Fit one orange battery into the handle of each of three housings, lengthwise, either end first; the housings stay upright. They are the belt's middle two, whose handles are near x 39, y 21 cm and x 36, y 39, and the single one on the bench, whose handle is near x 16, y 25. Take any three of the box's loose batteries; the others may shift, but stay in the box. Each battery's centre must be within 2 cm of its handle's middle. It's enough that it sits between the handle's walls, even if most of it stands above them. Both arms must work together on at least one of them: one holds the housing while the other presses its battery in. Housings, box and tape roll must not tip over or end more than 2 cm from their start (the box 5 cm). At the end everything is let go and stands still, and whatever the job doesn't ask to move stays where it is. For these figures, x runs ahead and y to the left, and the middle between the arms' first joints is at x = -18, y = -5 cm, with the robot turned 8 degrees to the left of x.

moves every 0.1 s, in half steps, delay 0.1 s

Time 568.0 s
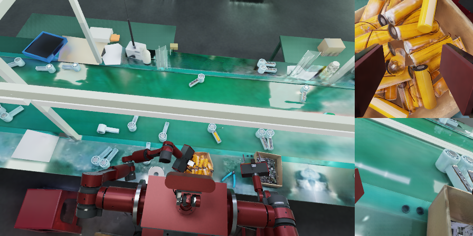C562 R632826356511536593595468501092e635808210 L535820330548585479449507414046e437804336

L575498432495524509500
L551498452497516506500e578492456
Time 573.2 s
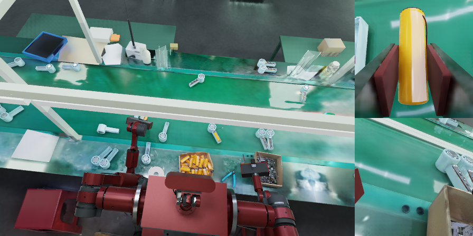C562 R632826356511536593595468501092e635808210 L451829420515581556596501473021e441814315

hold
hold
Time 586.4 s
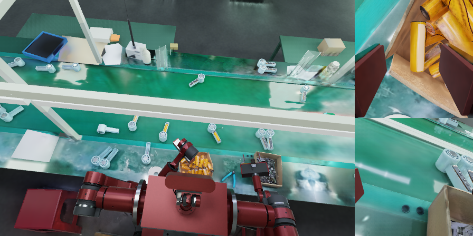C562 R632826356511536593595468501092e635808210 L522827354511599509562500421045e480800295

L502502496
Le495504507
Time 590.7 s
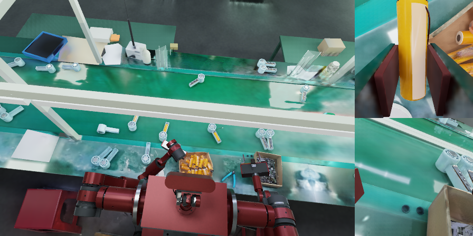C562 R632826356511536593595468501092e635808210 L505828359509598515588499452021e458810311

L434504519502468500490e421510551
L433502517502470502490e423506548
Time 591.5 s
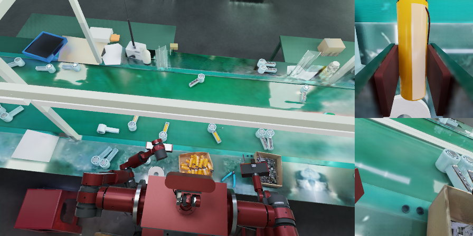C562 R632826356511536593595468501092e635808210 L481828365502598519600500490021e430812327

L492500501e492498505
hold
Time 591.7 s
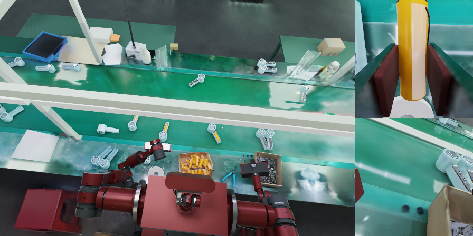C562 R632826356511536593595468501092e635808210 L479828365502598520600500492021e428812328

hold
hold
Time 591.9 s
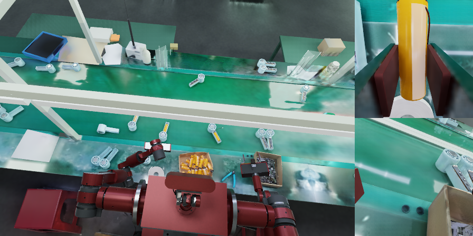C562 R632826356511536593595468501092e635808210 L479828365502598520600500492021e428811328

hold
R488492501500498500500
R474482503498496502500
R448466505496492504500
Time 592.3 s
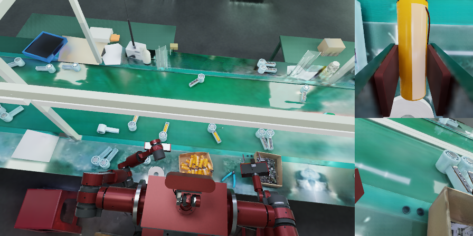C562 R630824357510537592595468502092e635809211 L479828365502598520600500492021e428811328

R424454506496488504500
R400456508496484504500
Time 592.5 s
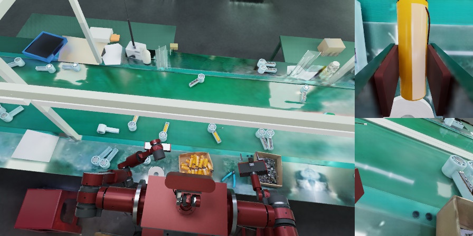C562 R624821357507538592595469506092e634810213 L479828365502598520600500492021e428811328

R380462511495482507500
R369472512493480509500
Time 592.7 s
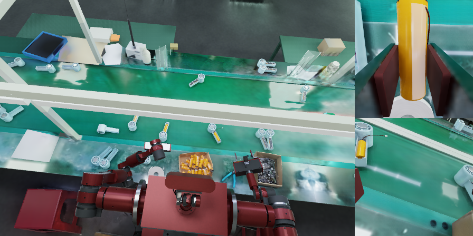C562 R612817358500540592595471512092e631813218 L479828365502598520600500492021e428811328

R365482512493480509500
R367488512495480509500
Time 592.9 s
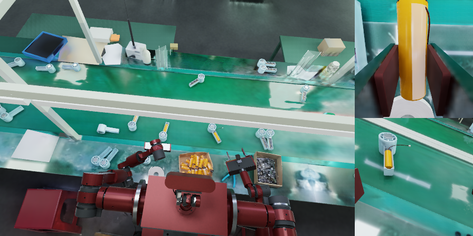C562 R598814359492543590595475520092e626817225 L479828365502598520600500492021e428811328

R363488512495480509500
R366492508493482507500
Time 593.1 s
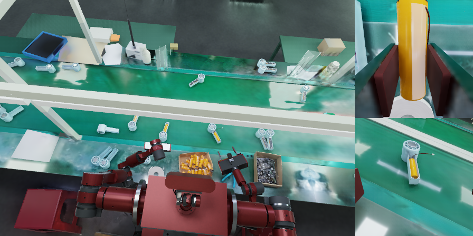C562 R583813360484544588594479528092e618820231 L479828365502598520600500492021e428811328

R364494504495482507500
R363500498495482507500
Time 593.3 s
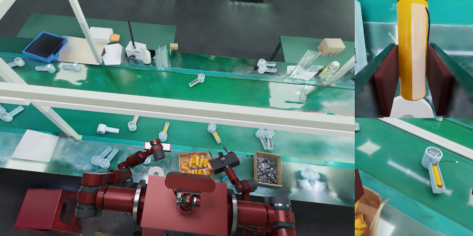C562 R568813360477546586592482535092e610822236 L479828365502598520600500492021e428811328

R369506494495484507500
R368512490495486507500
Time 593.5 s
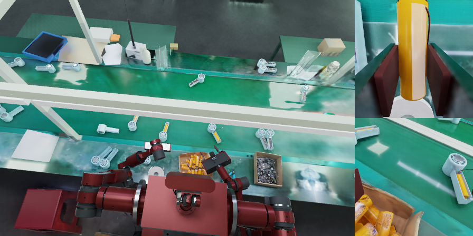C562 R554814360470548583590485541092e602822238 L479828365502598520600500492021e428811328

R368516486495486507500
R367518480495486507495
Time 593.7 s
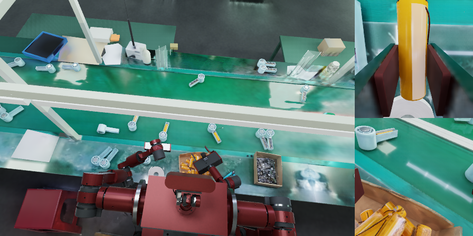C562 R536816358463549579587488548092e592821239 L479828365502598520600500492021e428811328

R371522477496488504495
R369526474496488504500
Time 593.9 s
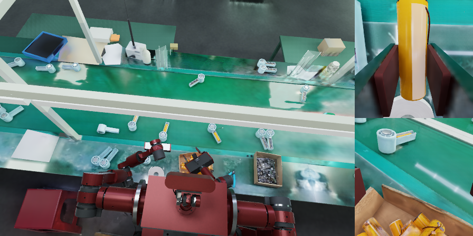C562 R525817357459549577585490551088e587820239 L479828365502598520600500492021e428811328

R368530470496488504500
R372530471496490504500
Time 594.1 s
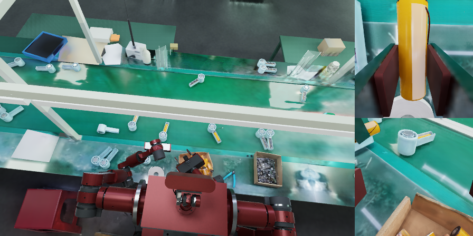C562 R511821354455549575583492555088e581818237 L479828365502598520600500492021e428811328

R370530471494490505500
R370526471496490504494
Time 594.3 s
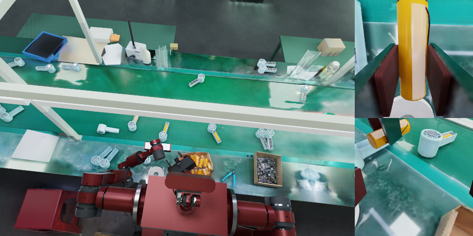C562 R497824351452550572581494558088e575816236 L479828365502598520600500492021e428811328

R372530469496488504494
R387526474496490504500
